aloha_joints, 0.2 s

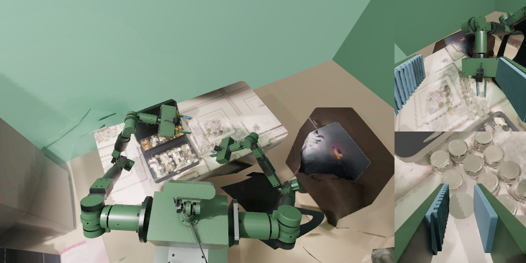R joints 143 -67 -127 -94 71 88 -27, 466 -106 33, 16 60 -79, 97 -25 1, 23. L joints -138 -86 119 -120 -67 84 24, 462 37 344, 13 -92 -38, -96 -2 -30, 70. Camera -160 -31 1245, 54 2 -84, 6 -100 1
[-2.409, -1.493, 2.072, -2.101, -1.176, 1.463, 0.414, 0.82, 2.487, -1.178, -2.224, -1.642, 1.233, 1.539, -0.469, 0.26]

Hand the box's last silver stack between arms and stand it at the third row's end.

[-2.400, -1.495, 2.077, -2.100, -1.175, 1.462, 0.415, 0.81, 2.479, -1.176, -2.226, -1.642, 1.226, 1.529, -0.473, 0.00]
